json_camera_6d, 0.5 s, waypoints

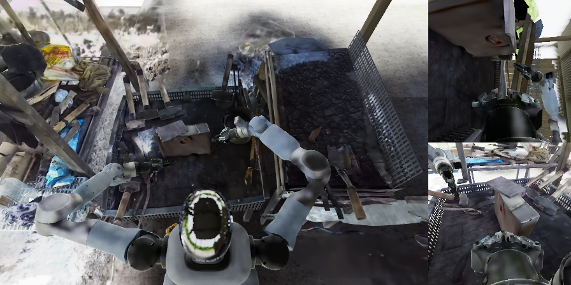R -5 -16 1338, -76 22 62, 20 -82 54, 13. L -226 108 1270, 91 -14 39, 24 -59 -77, 26. Camera 1816, 0 -56 -83
{"right": {"position": [-0.005, -0.016, 1.338], "rotation": [-0.623, -0.532, -0.573, 0.201, -0.817, 0.541], "gripper": 0.013}, "left": {"position": [-0.226, 0.108, 1.270], "rotation": [-0.333, -0.799, 0.500, 0.243, -0.585, -0.774], "gripper": 0.026}}

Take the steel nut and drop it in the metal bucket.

{"right": {"position": [0.076, -0.103, 1.384], "rotation": [-0.788, -0.506, -0.351, 0.371, -0.845, 0.385], "gripper": 0.000}, "left": {"position": [-0.223, 0.109, 1.269], "rotation": [-0.330, -0.802, 0.498, 0.244, -0.582, -0.776], "gripper": 0.025}}
